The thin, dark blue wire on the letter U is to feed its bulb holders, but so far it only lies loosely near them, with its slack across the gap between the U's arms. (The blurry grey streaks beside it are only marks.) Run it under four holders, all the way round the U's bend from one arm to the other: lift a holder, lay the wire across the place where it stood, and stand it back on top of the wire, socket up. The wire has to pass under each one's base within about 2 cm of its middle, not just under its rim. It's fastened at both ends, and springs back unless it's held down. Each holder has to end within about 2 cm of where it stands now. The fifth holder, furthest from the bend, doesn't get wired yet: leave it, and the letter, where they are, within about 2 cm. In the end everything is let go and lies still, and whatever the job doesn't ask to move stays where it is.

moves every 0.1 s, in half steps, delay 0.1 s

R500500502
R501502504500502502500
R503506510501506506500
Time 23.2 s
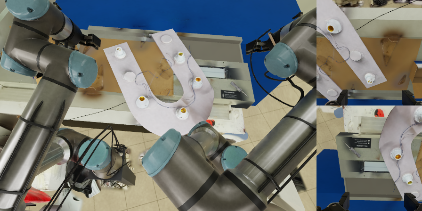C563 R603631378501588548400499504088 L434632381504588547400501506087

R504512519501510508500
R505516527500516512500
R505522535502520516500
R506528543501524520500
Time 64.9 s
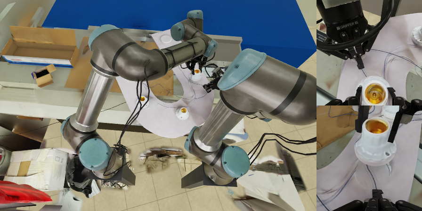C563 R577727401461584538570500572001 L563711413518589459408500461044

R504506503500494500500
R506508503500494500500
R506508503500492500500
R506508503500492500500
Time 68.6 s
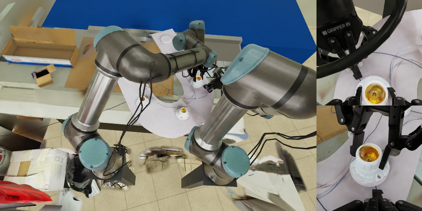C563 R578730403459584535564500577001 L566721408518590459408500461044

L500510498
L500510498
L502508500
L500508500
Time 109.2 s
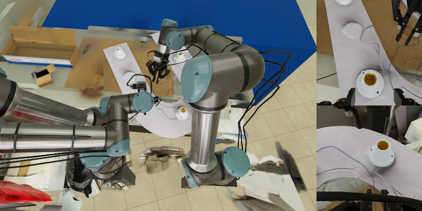C563 R502713398479586454409501542018 L487707364494587549599500513065

R495506505 L496498501500496500500
R495506505 L496498501
R495506505500498500500 L496498501500496500500
R495504505 L496498501
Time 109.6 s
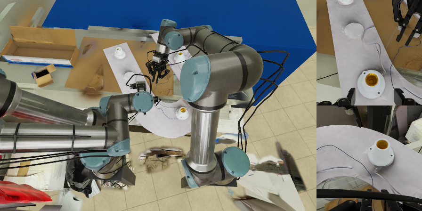C563 R501713398480586454409501541018 L486707364493587549599500514065

R495504505500496500500 L496500503500496500500
R495504505 L496500503
R495506505 L496500503500496500500
R495506505 L496500501
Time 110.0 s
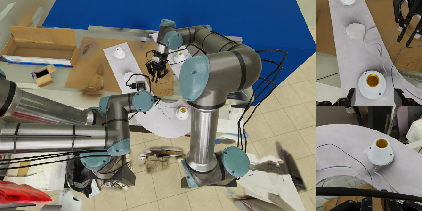C563 R500714399480586454408501540018 L485707364492587549599500516065

R496504503
R497502504
R498502502
hold
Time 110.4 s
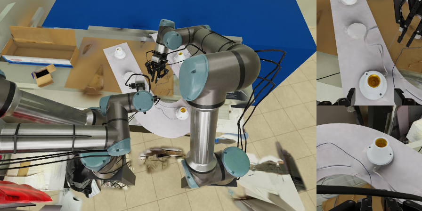C563 R500715399481586453408501539018 L485707364491587549599500517065

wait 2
R500512498 L499508504
R501522494 L499516508
R501534490 L498522512
R502542486 L496530514
R502546484 L496532516
R504546484 L498532516
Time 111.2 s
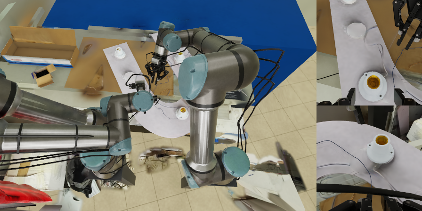C563 R500718399481586454408500539018 L485709366492587549599500517065

R504544484 L498530514
R504542486 L498528514
R502536488 L496524512
R501530490 L496524512
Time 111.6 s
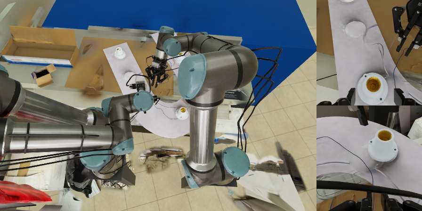C563 R500723397481586454408500539018 L485712367492587549599500517065

R501526492 L496526512
R499524494 L496526512
R499522494 L497524510
R499520496 L497524510
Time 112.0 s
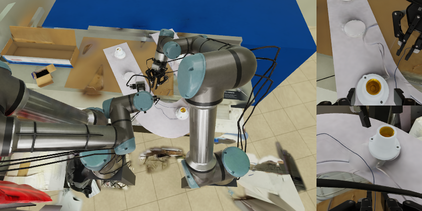C563 R500726396481586454408501539018 L485715369492587549599500517065

R499518496 L497522510
R501516496 L495520507
R501514496 L495518507
R501512496 L495516505
